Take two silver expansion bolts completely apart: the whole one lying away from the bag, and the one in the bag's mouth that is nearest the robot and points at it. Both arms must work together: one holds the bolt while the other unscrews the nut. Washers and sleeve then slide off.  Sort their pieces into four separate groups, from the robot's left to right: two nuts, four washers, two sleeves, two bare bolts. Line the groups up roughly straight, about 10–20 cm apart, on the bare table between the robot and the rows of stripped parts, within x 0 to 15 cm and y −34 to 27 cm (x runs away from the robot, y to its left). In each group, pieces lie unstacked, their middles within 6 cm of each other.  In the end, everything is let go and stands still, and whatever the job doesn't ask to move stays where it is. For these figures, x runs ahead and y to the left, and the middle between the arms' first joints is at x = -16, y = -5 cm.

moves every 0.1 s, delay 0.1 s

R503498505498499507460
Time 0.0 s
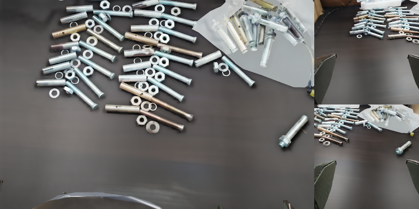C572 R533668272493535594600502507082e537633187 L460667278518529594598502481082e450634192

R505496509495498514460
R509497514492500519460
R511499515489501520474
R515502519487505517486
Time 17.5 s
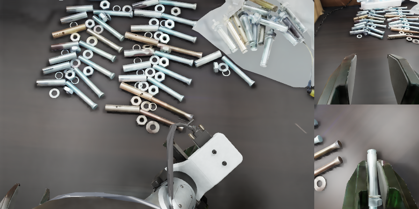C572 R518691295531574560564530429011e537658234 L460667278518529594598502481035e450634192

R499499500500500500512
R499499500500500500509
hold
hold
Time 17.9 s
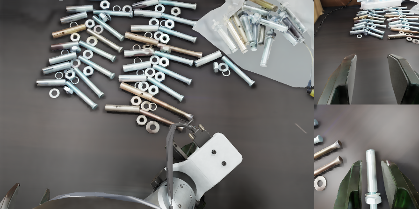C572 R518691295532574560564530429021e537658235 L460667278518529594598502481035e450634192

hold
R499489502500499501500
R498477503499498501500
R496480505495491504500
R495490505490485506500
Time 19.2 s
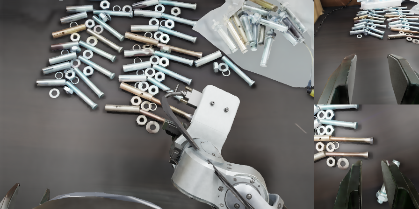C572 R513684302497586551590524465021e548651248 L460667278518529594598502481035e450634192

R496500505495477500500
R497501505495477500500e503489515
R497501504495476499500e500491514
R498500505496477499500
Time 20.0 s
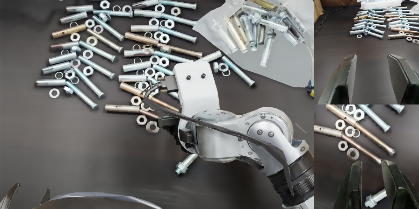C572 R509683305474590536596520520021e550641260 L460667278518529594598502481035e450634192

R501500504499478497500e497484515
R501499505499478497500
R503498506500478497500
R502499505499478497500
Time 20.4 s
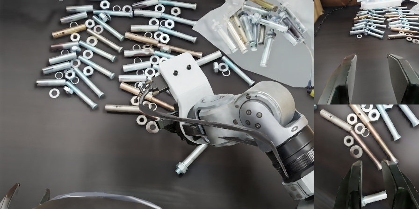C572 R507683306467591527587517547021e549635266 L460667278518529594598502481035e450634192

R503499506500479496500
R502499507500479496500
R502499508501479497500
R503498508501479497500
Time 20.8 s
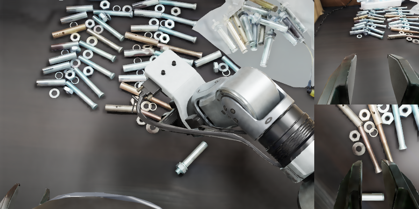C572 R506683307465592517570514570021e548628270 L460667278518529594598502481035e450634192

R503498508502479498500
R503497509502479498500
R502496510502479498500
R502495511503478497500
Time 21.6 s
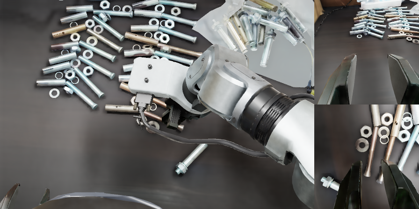C572 R505684308466594498521510597021e543621275 L460667278518529594598502481035e450634192

R502493511503487499500
R503494510502496500500
R502493509
R502493509502502501500
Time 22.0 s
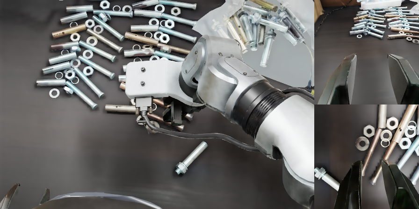C572 R505684309468595493504509599021e540621276 L460667278518529594598502481035e450634192

R501492508502502501500
R501492508502502501500
R501494507502503501500
R501496505
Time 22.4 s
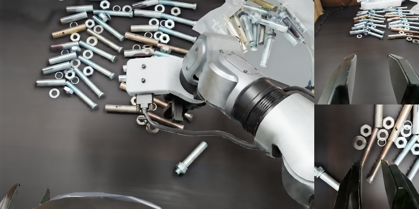C572 R505683310468595494505508600021e540620276 L460667278518529594598502481035e450634192

R500497503
R500498501
hold
hold
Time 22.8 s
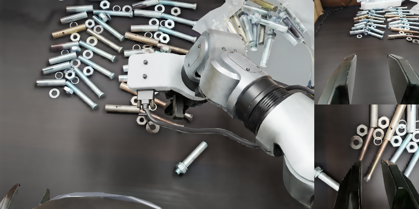C572 R506682311468595495507507600021e540620276 L460667278518529594598502481035e450634192

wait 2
R499500500500499501500e499501500
R495499500500496503500e500503499
R491498499501493507500e502506498
R488497498503489510500e505510496
R486495496504486513500e507512495
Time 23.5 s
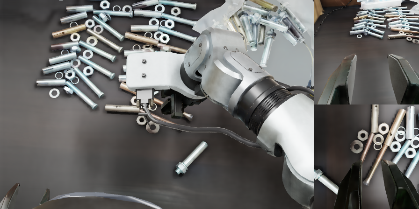C572 R504682311463593494502507600021e541621276 L460667278518529594598502481035e450634192

R487492496505484514500e508514493
R490491496507482514500e508515492
R496491495508481513500e509516491
R503492493510480512500e511516489
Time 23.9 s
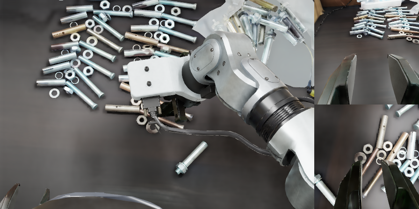C572 R500680310449586491484501599021e544626273 L460667278518529594598502481035e450634192

R510494491510479509500e511517488
R516497488511480506500e511517487
R522501487511481503500e511516486
R526505485510481501500e510515486
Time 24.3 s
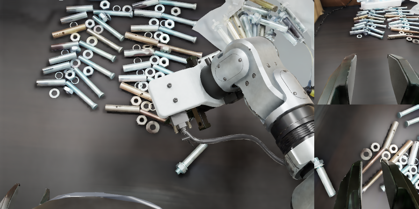C572 R505679306443581488464489592021e547632269 L460667278518529594598502481035e450634192

R528507484509482499500e509513486
R531511483508485496500e509512486
R529512483506487495500e508511486
R526510485505489495500e507508489
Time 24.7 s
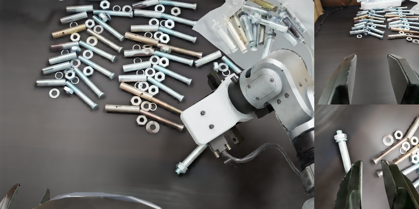C572 R515682301447583485447481583021e551636264 L460667278518529594598502481035e450634192

R520508488504491496500e505506491
R513507490502494497500e504505493
R506504494501497498500e502503496
R502503495
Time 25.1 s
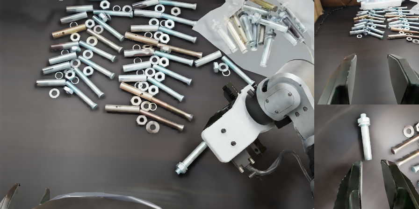C572 R521684298451586485440480577021e552638262 L460667278518529594598502481035e450634192

R501502496
R500502497
R500502497
R500502496
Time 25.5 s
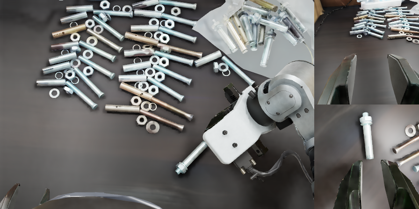C572 R522684298452586485439480577021e553638261 L460667278518529594598502481035e450634192

R500502497
R500501498
hold
hold
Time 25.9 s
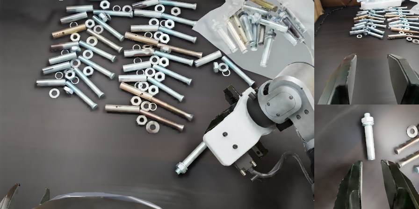C572 R522685297452586484439480577021e553638261 L460667278518529594598502481035e450634192

R497507501501496497500
R495512502503494494500
R495513503504493493500
R496512502503494495500
R496510502502495497500e497494507
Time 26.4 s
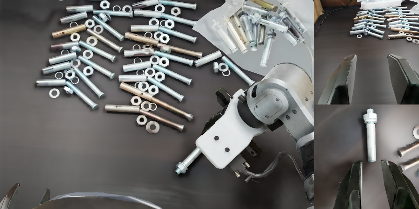C572 R521688298458589484434481572021e551638263 L460667278518529594598502481035e450634192

R497510501501496497500e498494506
R498507499501498498500
R497507499
R498507501
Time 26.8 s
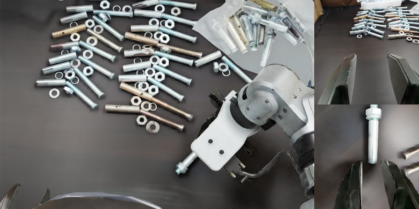C572 R520691298462591485430482569021e550637264 L460667278518529594598502481035e450634192

R500507500
R500504500
R499504500
R499504500
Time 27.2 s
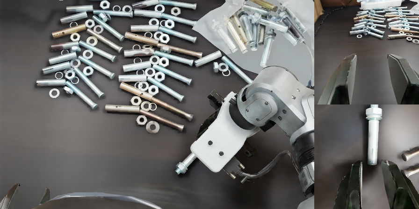C572 R520692298461591485429481568021e549637265 L460667278518529594598502481035e450634192

R499504500
R499504500
R499504500
R499504500
R499504500
R498502500
R498500500
R497500500499501500479
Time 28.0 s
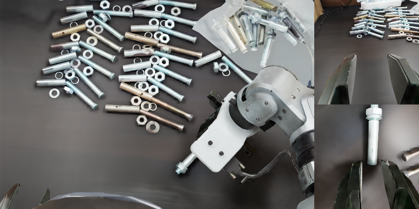C572 R520692298461591485429481568021e549637265 L460667278518529594598502481035e450634192

R498501499500501500479
R498501499500500501491
R498500499500500500491
R499501500499501500491
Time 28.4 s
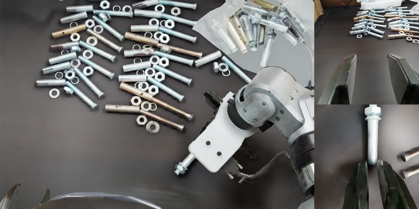C572 R520692298462591485430482569010e550637264 L460667278518529594598502481035e450634192

hold
hold
hold
hold
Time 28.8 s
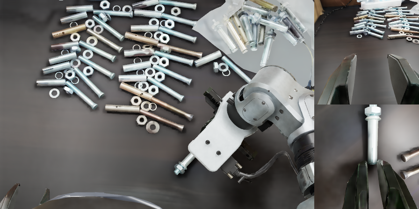C572 R520692298462591485430482569010e549637265 L460667278518529594598502481035e450634192

R500500499500500500514
R500500500500500500510
R500500500500500500507
hold
hold
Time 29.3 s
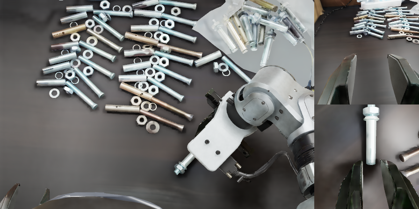C572 R519692299461591485430481569019e549637264 L460667278518529594598502481035e450634192

hold
R499501497
R498501496
R497500497500500500481
R498500498500499501481
R497500500500500501491
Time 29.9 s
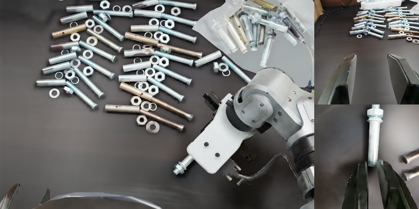C572 R519692298463591484430483569011e550638264 L460667278518529594598502481035e450634192

R497500500500500501491
R497500500500500501491
R497500500
R497500500
R498500500
R498500500
R497500500
R498500500
R498500500
R497500500
R497485502501500502491
R496471503502499503491
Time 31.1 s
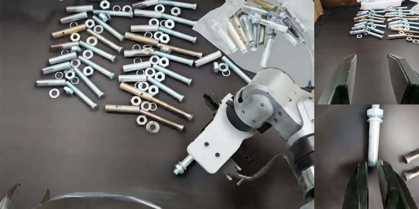C572 R519692297462591484430483570010e550638264 L460667278518529594598502481035e450634192

R488470505506499511491
R482478507510499517491
R479486506512498521491e508499495
R479486507513498522491e506499496
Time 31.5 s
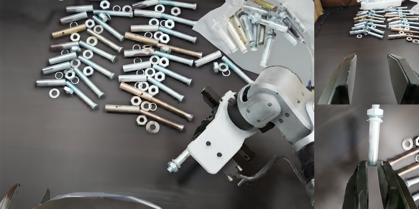C572 R516685298452587488432471568010e553638261 L460667278518529594598502481035e450634192

R479488505513498521491
R477489504513499522491
R478488505514499521491
R479487505514500521491
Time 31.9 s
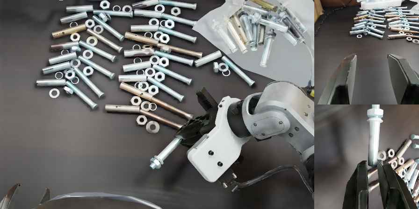C572 R508683298432573499442447561010e554639259 L460667278518529594598502481035e450634192

R479486505515502520491
R480486505515503519491
R483482505516507517491
R484479505516510515491
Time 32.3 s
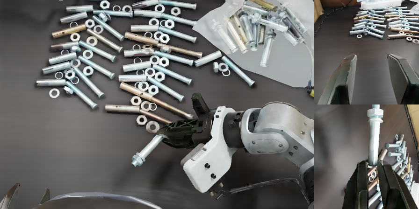C572 R502680299417555511458427554010e554643255 L460667278518529594598502481035e450634192

R493478506514515509491
R499476509512519503491
R507477509508521497491
R512479509505522492491
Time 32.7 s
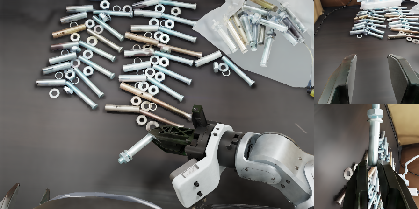C572 R500676299417546531474418551010e555648244 L460667278518529594598502481035e450634192

R509483507504514494491
R504488506504507498491
R501493504503501500491
R500496502
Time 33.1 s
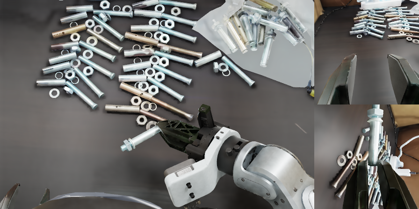C572 R502672300425549545477418553010e555650237 L460667278518529594598502481035e450634192

R500496501
R500496501
R500497501
R500497500
hold
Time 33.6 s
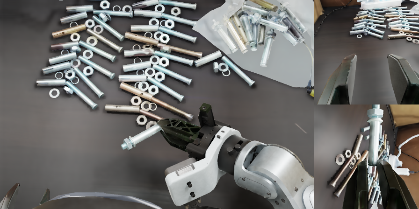C572 R502672301425549545478418552010e555650237 L460667278518529594598502481035e450634192

hold
hold
L504500501501502499500e498502502
L514500505502507496500e491508507
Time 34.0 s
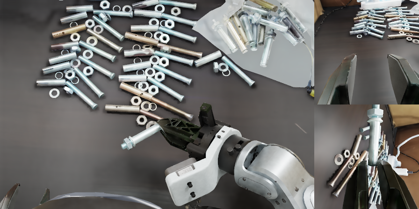C572 R502671301425548545478417551010e556650237 L460667278518529594598502481035e449635193

L528500510504514491500e482515514
L541500512505522487500e473522524
L547501511505527487500e468524533
L548501509504530489500e466523541
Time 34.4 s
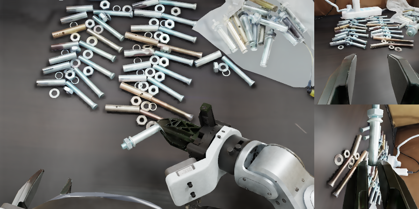C572 R502671301425548545478417551010e556650237 L470666282538520590592496462035e443640199

L544503508503531492500e466519548
L536504508502530495500e469513553
L525506508502527499500e472506553
L514506510501523503500e477499549
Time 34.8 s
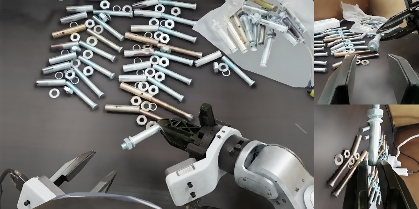C572 R502671301425548545478417551010e556650237 L485666287571511570571494430035e431647215

L506506512501517505500e482495542
L501504512501512505500e487493533
L498503510501507503500e492495521
L498501506e496497510
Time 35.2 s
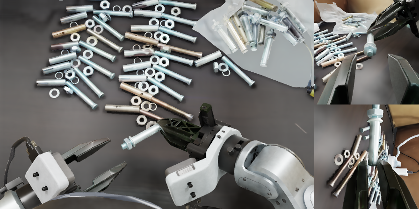C572 R502671301425548545478417551010e556650237 L488668290583514554554499416035e424646229

L498500504
L498498503
L498498504
L498498504
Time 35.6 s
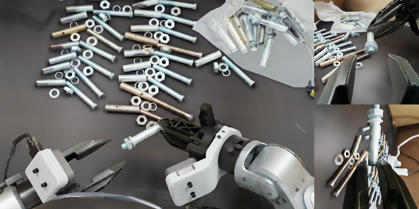C572 R502671301425548545478417551010e556650237 L488668290584514552553499415035e424645231

L498498504
L498498503
L499498503
L499498503
L499499502
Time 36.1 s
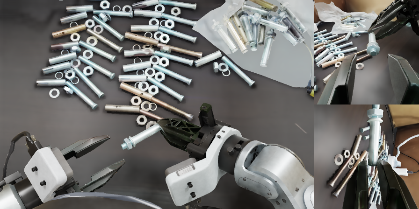C572 R502671301425548545478417551010e556650237 L488668291584514552553499415035e423645231

hold
hold
hold
L500500500520503512500
L500500500540506525500
